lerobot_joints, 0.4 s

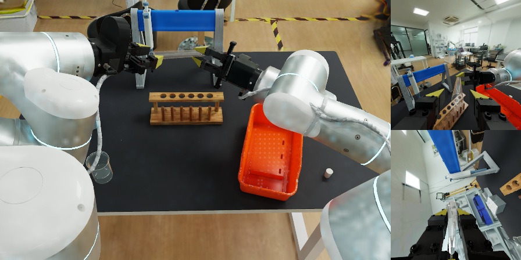R joints -56 67 -22 125 54 95 30, 805 5 275, 49 86 14, -29 31 -91, 19. L joints 99 77 28 144 14 109 -3, 708 116 345, 61 -67 -42, -74 -67 0, 44. Camera 53 32 854, 64 -2 -77, -3 -100 0
{"right_j1.pos": -56.2, "right_j2.pos": 66.9, "right_j3.pos": -22.1, "right_j4.pos": 125.3, "right_j5.pos": 53.6, "right_j6.pos": 94.9, "right_j7.pos": 29.9, "right_grip.pos": 23, "left_j1.pos": 99.5, "left_j2.pos": 77.4, "left_j3.pos": 27.7, "left_j4.pos": 143.9, "left_j5.pos": 13.7, "left_j6.pos": 109.3, "left_j7.pos": -2.8, "left_grip.pos": 52}

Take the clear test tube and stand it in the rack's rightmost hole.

{"right_j1.pos": -56.2, "right_j2.pos": 66.9, "right_j3.pos": -22.1, "right_j4.pos": 125.3, "right_j5.pos": 53.6, "right_j6.pos": 94.9, "right_j7.pos": 29.9, "right_grip.pos": 0, "left_j1.pos": 98.6, "left_j2.pos": 74.8, "left_j3.pos": 27.9, "left_j4.pos": 142.6, "left_j5.pos": 13.7, "left_j6.pos": 110.2, "left_j7.pos": -2.9, "left_grip.pos": 0}
